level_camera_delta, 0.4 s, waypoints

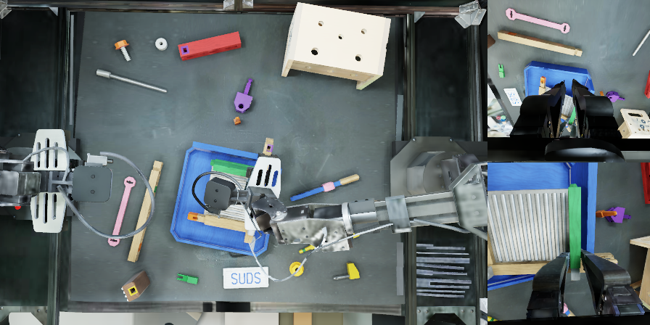R 34 746 12, -21 90 39, 18 -36 92, 14. L -252 610 2, 25 97 1, 1 -1 100, 6. Camera 859, 2 100 5, 100 -2 0

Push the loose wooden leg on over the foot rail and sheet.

R501501501500500499521 L500500500500500500499
